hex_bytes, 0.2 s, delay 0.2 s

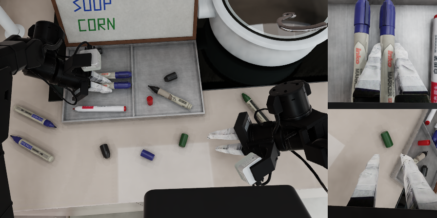R 116 599 142, -78 62 5, -47 -64 61, 30. L -148 663 311, 73 68 5, 7 0 -100, 16. Camera 684, 0 94 35, 100 0 0

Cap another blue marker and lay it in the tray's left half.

800800800800800800B2A7FC8008118178057F1B0C
